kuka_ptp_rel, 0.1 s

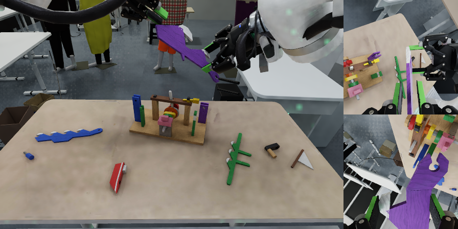R joints 35 -24 -9 -136 40 154 87, 505 -119 331, 47 59 -65, -86 15 -48, 72. L joints -4 -13 -19 -106 -53 121 20, 498 24 452, 19 -78 -59, -47 -60 65, 24. Camera -75 5 557, 79 -3 -61, -2 -100 2

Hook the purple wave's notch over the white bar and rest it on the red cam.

R: PTP_REL {A1 0.06, A2 0.01, A3 -0.05, A4 -0.01, A5 -0.04, A6 0.01, A7 0.02}
R: GRIP(32.4)
L: GRIP(23.5)
